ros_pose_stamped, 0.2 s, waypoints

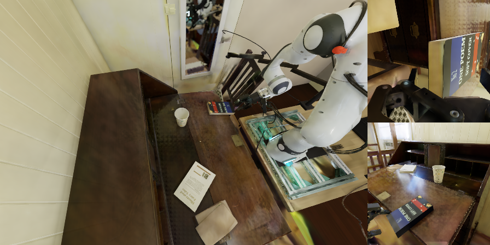R 115 -372 -6, 84 -6 -53, 53 -9 84, 88. Camera 637 126 746, -13 -51 -85, -97 23 1
pose: {position: {x: 0.1152, y: -0.3721, z: -0.0062}, orientation: {x: 0.657, y: 0.580, z: 0.337, w: 0.346}}
gripper: {position: 0.0884}

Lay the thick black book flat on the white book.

pose: {position: {x: 0.1193, y: -0.3833, z: -0.0029}, orientation: {x: 0.650, y: 0.573, z: 0.338, w: 0.368}}
